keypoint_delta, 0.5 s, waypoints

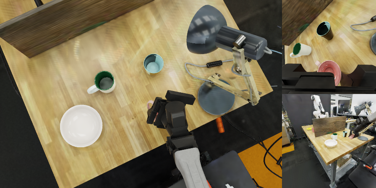R 56 1056 87, -25 77 59, 92 38 -11, 59. Camera 1135, 0 99 15, 100 0 0

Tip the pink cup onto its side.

R515489524524548432417517391
